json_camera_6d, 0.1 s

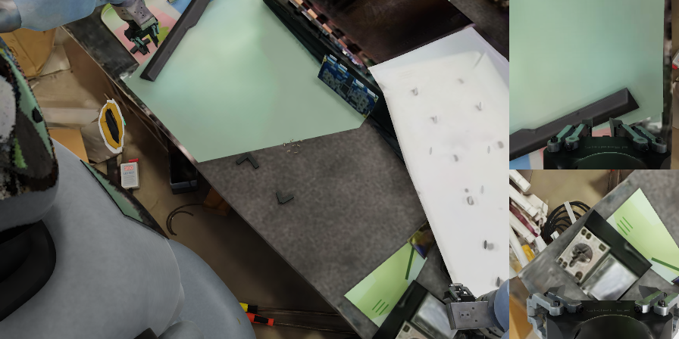R 398 322 907, 0 41 91, -4 -91 41, 103. L -292 -347 1263, 6 26 96, -77 62 -12, 25. Camera 1100, 0 -41 -91
{"right": {"position": [0.398, 0.322, 0.907], "rotation": [-0.999, 0.035, -0.018, -0.039, -0.911, 0.410], "gripper": 0.103}, "left": {"position": [-0.292, -0.347, 1.263], "rotation": [0.629, 0.740, -0.238, -0.775, 0.620, -0.122], "gripper": 0.025}}

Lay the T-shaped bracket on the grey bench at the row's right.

{"right": {"position": [0.398, 0.322, 0.908], "rotation": [-0.999, 0.034, -0.017, -0.038, -0.911, 0.411], "gripper": 0.103}, "left": {"position": [-0.329, -0.373, 1.298], "rotation": [0.651, 0.724, -0.229, -0.756, 0.644, -0.115], "gripper": 0.025}}
